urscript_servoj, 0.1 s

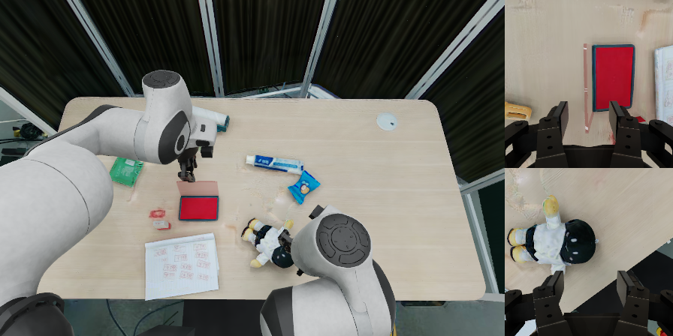R joints 20 -32 1 -164 1 133 11, 312 -134 208, 1 0 -100, -58 -81 -1, 52. L joints -3 17 -5 -118 -1 124 34, 533 167 148, -19 -1 -98, -98 -6 19, 40. Camera 253 -22 905, 37 2 -93, 7 -100 1
servoj([0.3517, -0.5588, 0.0099, -2.8662, 0.0101, 2.3198, 0.1849]) # right
rq_move(100) # right
servoj([-0.0520, 0.2943, -0.0879, -2.0600, -0.0127, 2.1601, 0.5915]) # left
rq_move(135) # left

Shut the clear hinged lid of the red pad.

servoj([0.3544, -0.5335, 0.0078, -2.8681, 0.0034, 2.3303, 0.1660]) # right
servoj([-0.0575, 0.3161, -0.0875, -2.0347, -0.0214, 2.1357, 0.5779]) # left
rq_move(134) # left
